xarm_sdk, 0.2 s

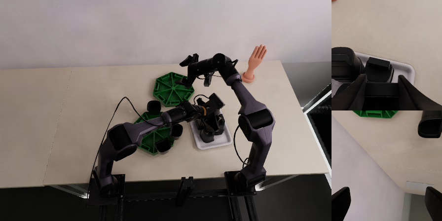R 436 -28 295, 33 69 -65, -94 27 -19, 89. L 259 -185 217, 29 -66 -69, -92 -39 -2, 39. Camera -178 41 1010, 50 0 -86, -1 -100 -1
right.set_servo_cartesian([436.1, -28.1, 295.2, -163.9, 47.6, -93.9])
right.set_gripper_position(759)
left.set_servo_cartesian([258.8, -185.1, 217.0, -178.6, -46.3, -68.0])
left.set_gripper_position(335)

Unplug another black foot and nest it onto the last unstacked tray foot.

right.set_servo_cartesian([437.2, -28.9, 298.1, -163.0, 47.3, -93.4])
right.set_gripper_position(764)
left.set_servo_cartesian([252.3, -187.0, 211.4, -180.0, -45.2, -67.5])
left.set_gripper_position(233)
